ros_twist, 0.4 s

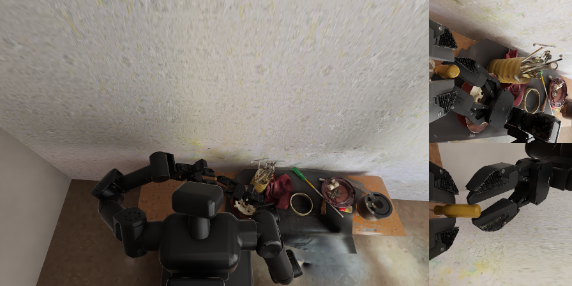R 323 -53 214, 41 91 6, 91 -41 -3, 20. L 325 -45 254, 13 -70 -70, -98 -17 -1, 27. Camera -125 -49 1398, 51 0 -86, 0 -100 0

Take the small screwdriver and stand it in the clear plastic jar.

right_twist: {linear: {x: 0.000, y: -0.001, z: -0.001}, angular: {x: -0.01, y: 0.00, z: 0.00}}
right_gripper: {position: 0.046}
left_twist: {linear: {x: 0.000, y: -0.001, z: 0.001}, angular: {x: 0.00, y: -0.01, z: 0.00}}
left_gripper: {position: 0.000}
